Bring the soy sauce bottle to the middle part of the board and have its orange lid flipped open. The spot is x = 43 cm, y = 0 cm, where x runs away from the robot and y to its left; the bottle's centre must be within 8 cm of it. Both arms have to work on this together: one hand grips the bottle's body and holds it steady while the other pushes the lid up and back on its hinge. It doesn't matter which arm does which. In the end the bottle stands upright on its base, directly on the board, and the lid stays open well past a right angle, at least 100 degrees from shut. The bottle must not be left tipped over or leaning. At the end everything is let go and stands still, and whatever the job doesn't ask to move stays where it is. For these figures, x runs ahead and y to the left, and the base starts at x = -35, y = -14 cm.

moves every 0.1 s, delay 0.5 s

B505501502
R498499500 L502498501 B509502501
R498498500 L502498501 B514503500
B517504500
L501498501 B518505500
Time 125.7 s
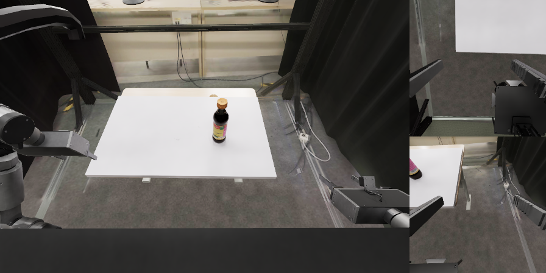C551 R602636320500561580600501499092e618617196 L399637336497596529600502502093e393620278 E500552

L501498501 B518505500
B517505500
B517505500
B517505500
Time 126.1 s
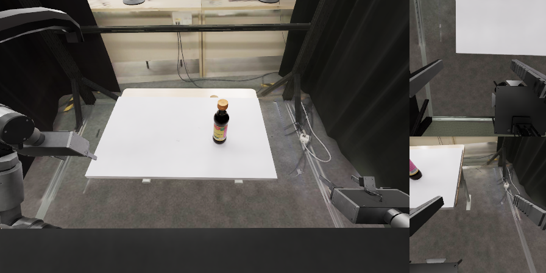C551 R602636321500561580600501499092e617617196 L398637337497596529600502502093e393620279 E500552

B517505500
B517505500
B517505500
B517505500
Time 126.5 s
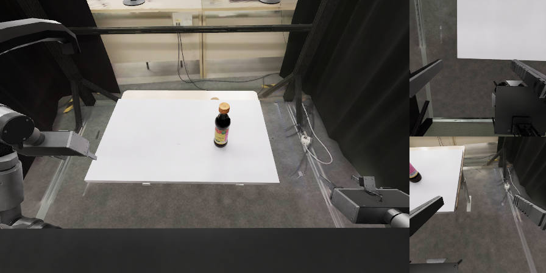C552 R600641318500561580600501500092e616622193 L396642332497596529600502503093e391625274 E500552

B518505500
B518505500
B518505500
B518505500
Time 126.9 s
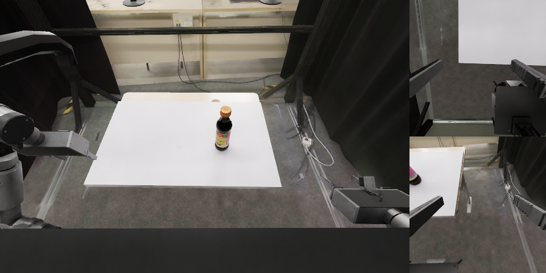C552 R602638323500561580600501500092e618619198 L398639339497596529600502502093e393622280 E500552

B517505500
B517505500
B517504500
B517504500
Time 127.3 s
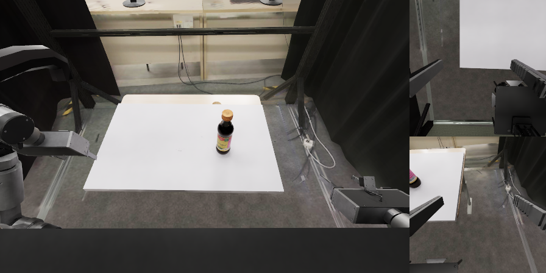C552 R596634316501561580600501498092e610615191 L393635336498596529600502501093e387619277 E500552

B517504500
B518505500
B518505500
B518505500
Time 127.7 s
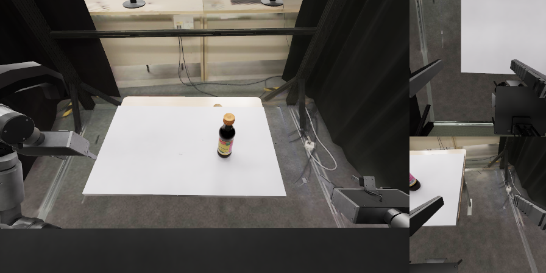C553 R602642321500561580600501499092e616623196 L398643339497596529600502502093e392626280 E500552

B517505500
B517505500
B517505500
B517505500
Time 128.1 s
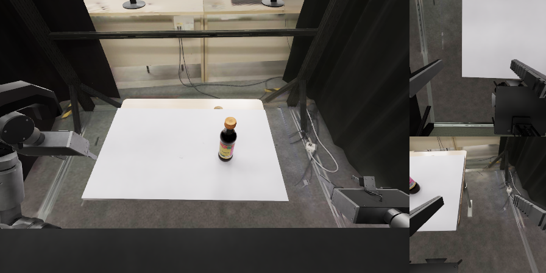C552 R598636322500561580600501500092e614617196 L395638337497596529600502502093e389621279 E500552

B518505500
B518505500
B518505500
B517505500
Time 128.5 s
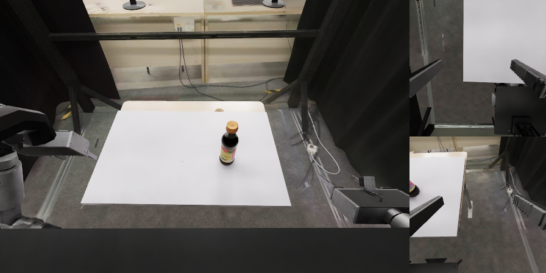C552 R602639323500561580600501499092e616620198 L398640339497596529600502502093e392623281 E500552

B517505500
B512504500
B508503501
hold
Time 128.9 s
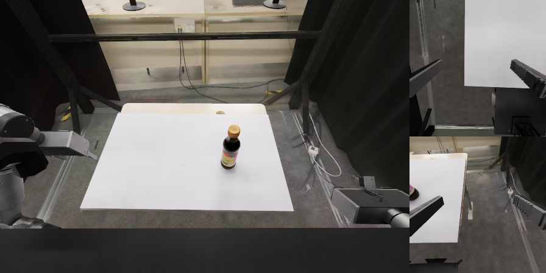C552 R604635315500561580600501499092e619616190 L400636332497596529600502502093e395619273 E500552

hold
hold
hold
hold
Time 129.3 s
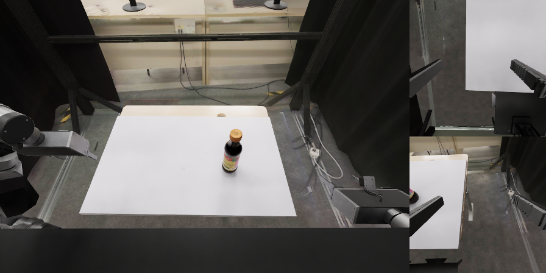C552 R599639317501561580600501499092e614619192 L396640335498596529600502502093e390623276 E500552

R495502502 L502499501501501500500
R489503503501499500500 L505499502502502500500
R476505506502498500500 L511498504503504499500
R465508509502498500500 L516496506505506498500
R454510513503497500500 L523494508507508498500
R447512515504497500500 L528493510509509498500
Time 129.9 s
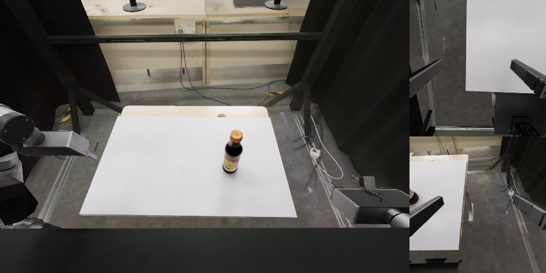C552 R601638317500560580600501499092e615620192 L398639333497596529600502502093e393623274 E500552

R444512514504497500500 L532493512510510497500
R442512514503496501500 L533493512510511497500
R444512515503496501500 L534492512510512497500
R444512515504496500500 L534492512510512497500
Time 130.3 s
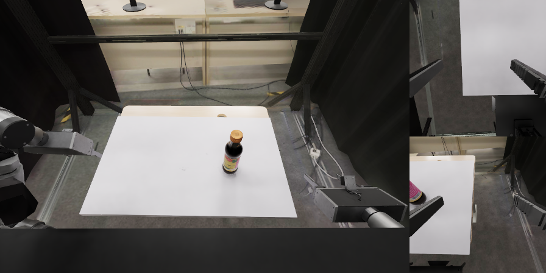C552 R586642320497558581600500503092e604623193 L405638336502593537600500493093e394624273 E500552

R444512514504497500500 L532492512510511497500
R445512514504497500500 L530493511509510497500
R452510513503497500500 L524494509508508497500e508505491
R460508511502497500500 L519496506506507498500e507505492
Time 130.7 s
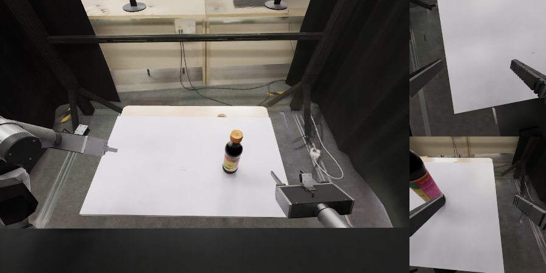C552 R562648326493554584600500509092e587625195 L419634341513586549597499476093e396626270 E500552

R472506507 L513498504504504499500
R483504504501499501500 L507498503502502499500
R492501502 L503499501
hold
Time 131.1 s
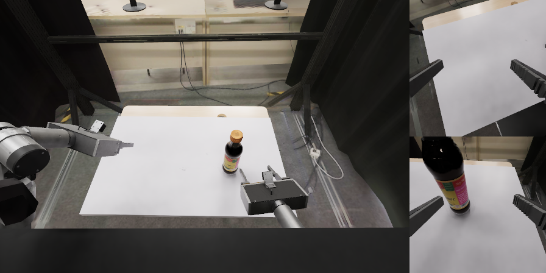C552 R539654332489549586599499514092e573624198 L432631346525578558592499461093e397628266 E500552

hold
hold
R499501506
R497502512
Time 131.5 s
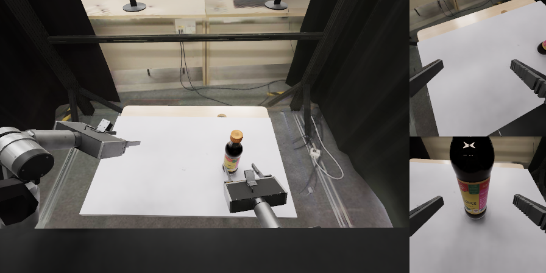C552 R531656334487548587599499516092e567624200 L436630347529575560590499457093e399629265 E500552

R495505521
R494506528
R493507531
R492506531
R494505523
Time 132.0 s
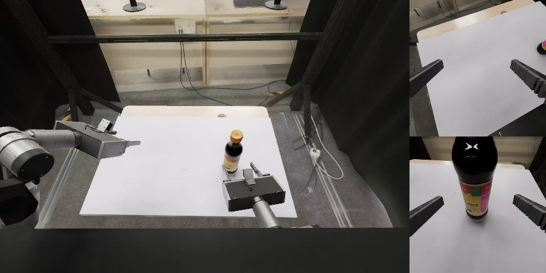C552 R529655337486547587599500516092e566625204 L436630347529575560590499457093e399629265 E500552

R497502516
R499501508500500500460
R499500502500500500460
R500500500500500500463
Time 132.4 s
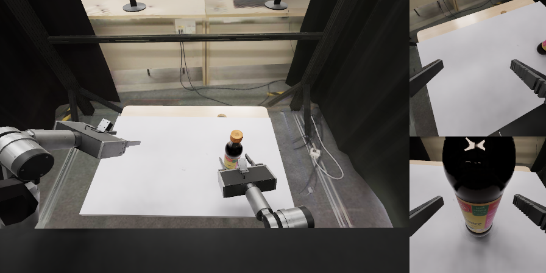C552 R526659349486547587599500516092e564627214 L436630347529575560590499457093e399629265 E500552

R500500500500500500476
R500500500500500500484
R500499500500500500485
R500500500500500500485
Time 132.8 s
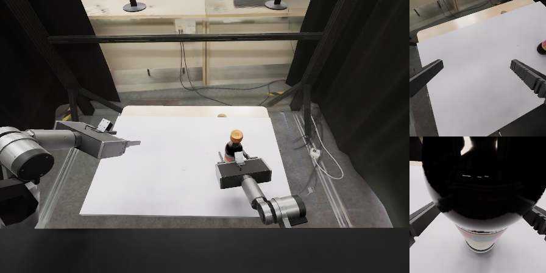C552 R525660353486547587599499516069e563628220 L436630347529575560590499457093e399629265 E500552

R500492501
R500484502
R500482501
R499479502
R499487502
R499495502
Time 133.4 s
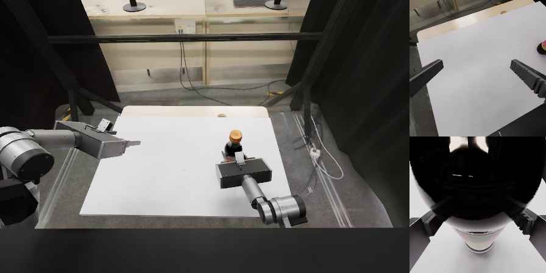C552 R526660353487548587599500515061e562628220 L436630347529575560590499457093e399629265 E500552

R499497501
R500497501
R500498501
R499498501
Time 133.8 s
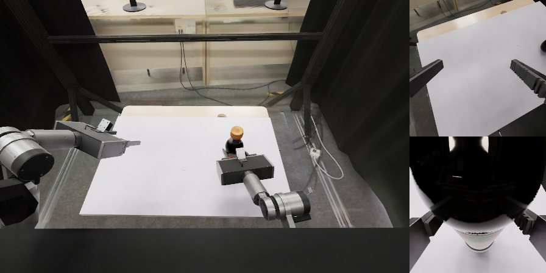C552 R526654354487549586599500515061e561628221 L436630347529575560590499457093e399629265 E500552

R500498501
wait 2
R494499502500498500490 L503500501501501500460
R489499504500496500490 L506500502502502499460
R478500508500491500490 L511500504504504496460
R468501512500487500490 L516500505506506494460
R457500517501483500490 L524500508509509492460
R448499520501479500490 L529500510511510491460
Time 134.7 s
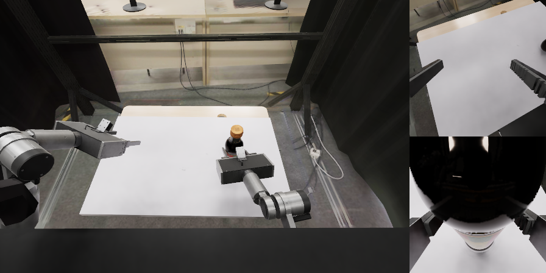C552 R525653354486549586599499517061e562628223 L436630348529574560590499457082e399630264 E500552

R445499521500478500490 L532500510512511490470
R446499522500478500490 L534500510512512489483
R453500518500481500490 L534500510512513488500
R461501516500485500490 L534500511512513488500
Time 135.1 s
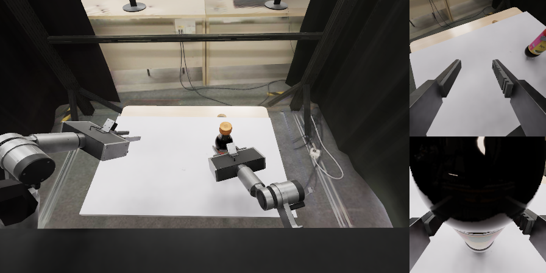C552 R511654359469548582594500535061e567631235 L444630351542565564585497448030e398632258 E500552

R478508510500491500490 L531500511511511489500
R493514504500497500490 L529500510511510490500
R498513501 L524499508509509491500
R501510500 L519499506506507493500
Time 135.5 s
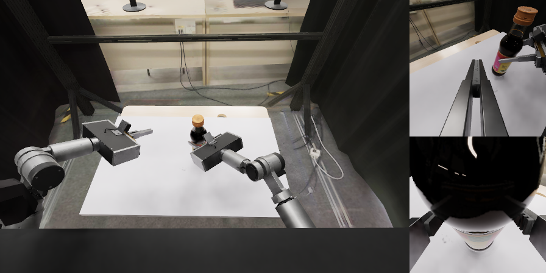C552 R487654367444549567577499564061e574630257 L459629355563544565573496432000e395633249 E500552

R501507499 L513500504504505496500
R502507499 L508499502502503497500
R501505499 L503499501
R501503499
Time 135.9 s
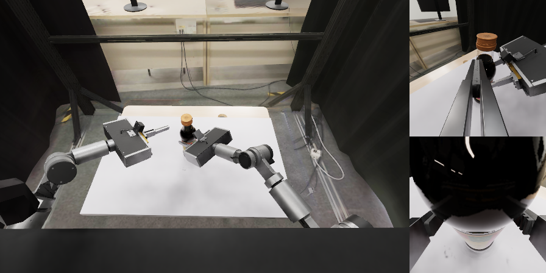C552 R481659369439549562571499570061e575627267 L471630360577523559561498421000e390632249 E500552

R501502499
R501502500
R501502500
R501502499
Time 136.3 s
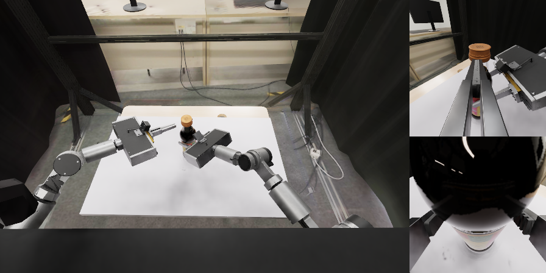C552 R481660369438547563572500570061e575627267 L475630361581517556557499418000e387631252 E500552

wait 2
L502501502
L505502503
L509502503
L511503504
L510502505
L510500505
L507496504
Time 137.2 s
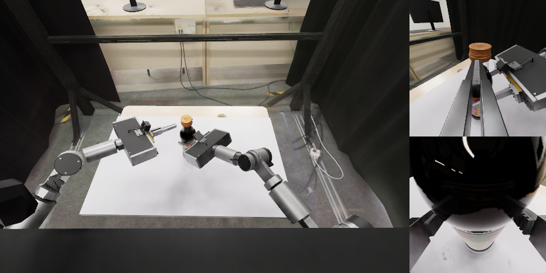C552 R481660369438547563572500570061e575627266 L476630361581518556557499418000e388631253 E500552

L504493503
L503492501
L501490500
L502488501
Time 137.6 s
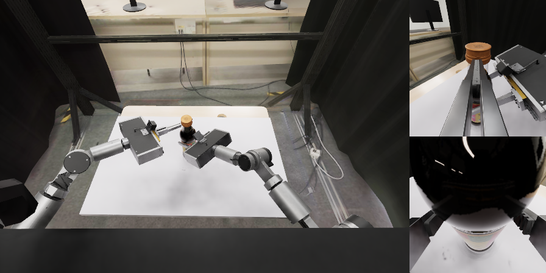C552 R481660370438547563572500570061e576627267 L480631363581518556557499418000e391631255 E500552

L503488502
L504489503
L506489504
L507490505
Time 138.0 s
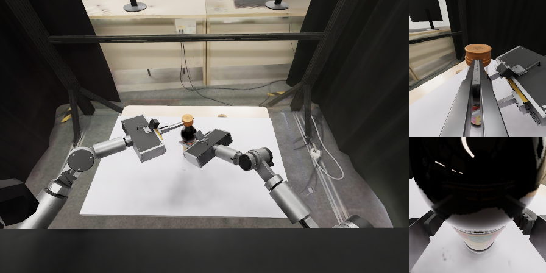C552 R482660370439547563572501569061e576627267 L481629364581518556557499418000e393631257 E500552

L508491505
L509494506
L510495507
L510498507
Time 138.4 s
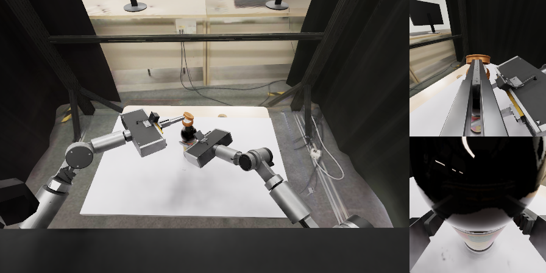C552 R482660370439547563572500569061e576627267 L483623366581517556557499418000e395631259 E500552

L510500507
L509500506
L508501505
L506501504
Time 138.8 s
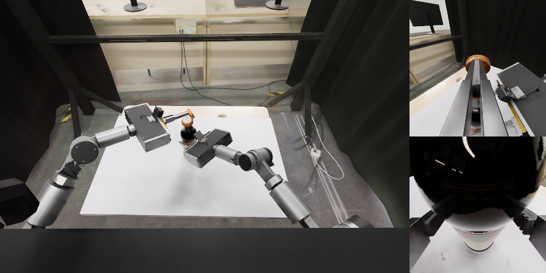C552 R482660370439547563572499570061e576627267 L487620368581517556557499418000e399630262 E500552

L505501503
L497500498
L489499492
L478497485
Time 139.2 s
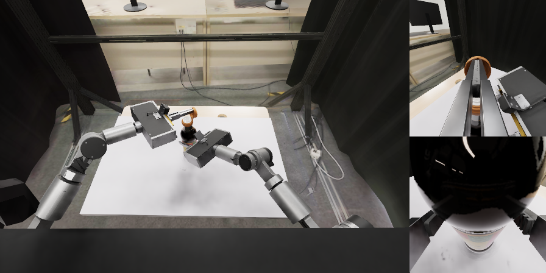C552 R482660370439547563572500570061e576627267 L491621371581518556557499418000e402630264 E500552

L469497479
L475498483
L484500489
L492500495
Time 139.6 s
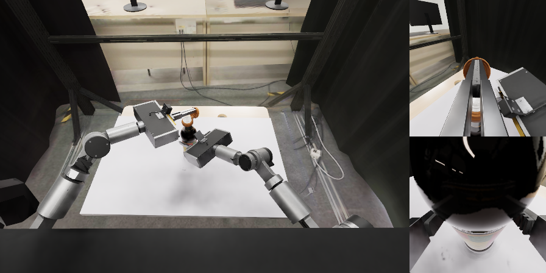C552 R482660370439547563572500570061e576627267 L490621370581517556557499418000e400630263 E500552

L498501499
hold
hold
R500500500500500500532 L498500498500500500514
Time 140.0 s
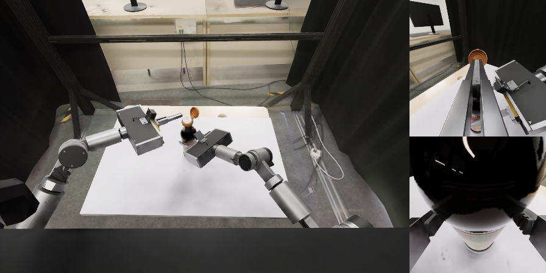C552 R482660370439547563572500570061e576627267 L480620363581517556557499418000e394631258 E500552

R500500500500500500532 L496500497500500500509
R500500500500500500523 L492500494500500500526
R500500501500500500510 L488500492500500500521
R504498497 L485501490500500500540
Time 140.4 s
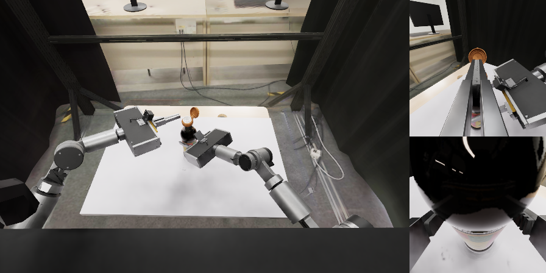C552 R482660370439547563572500570061e576627267 L479620363581517556557499418000e392631257 E500552

R508497492 L483501489500500500531
R516493483 L485501490500500500540
R523491476 L486500491500500500530
R525491475 L490500493500500500525
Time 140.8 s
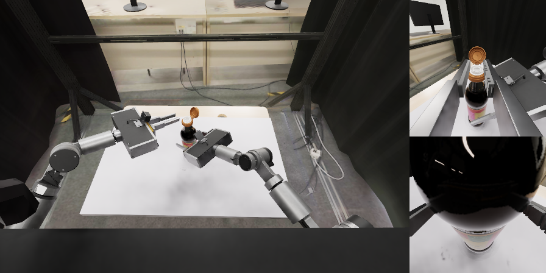C552 R482660370439547563572500570092e576628266 L476620360581517556557499418030e389631254 E500552

R526492475 L494501496500500501512
R519495481 L498501498
R511496488
R506499495
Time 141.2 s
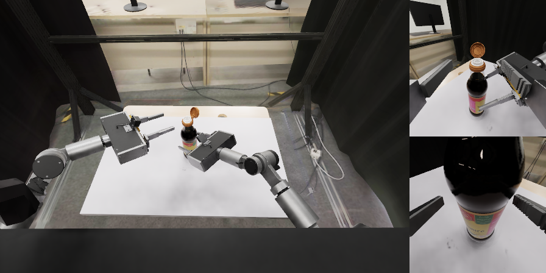C552 R487656363438547563571499570092e580631260 L469620356581517556557499418080e384630250 E500552

hold
hold
hold
hold
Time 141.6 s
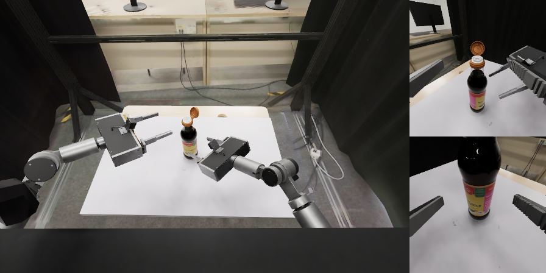C552 R495653355438547563571499570092e586634252 L468620355581518556557500418091e382630249 E500552

hold
hold
hold
hold
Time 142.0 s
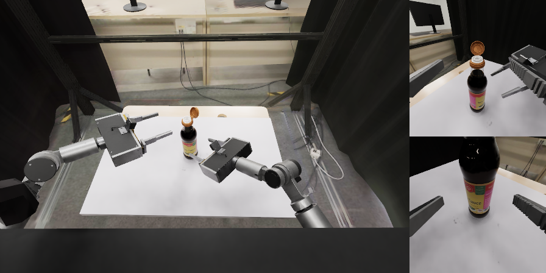C552 R496653354438547563571499570092e587634251 L468620355581518556557500418091e382630249 E500552

hold
hold
hold
hold
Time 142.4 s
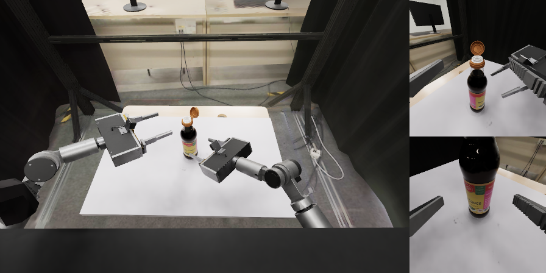C552 R496654354438547563571499570092e587634251 L468620355581518556557500418091e382630249 E500552

hold
hold
hold
hold
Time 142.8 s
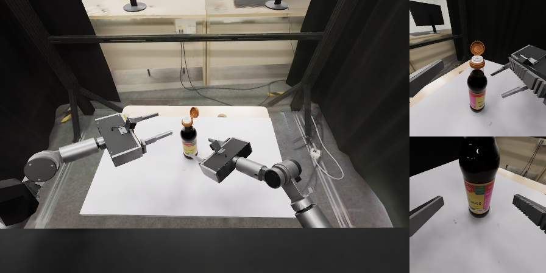C552 R496654354438547563571499570092e587634251 L468620355581518556557500418091e382630249 E500552

done
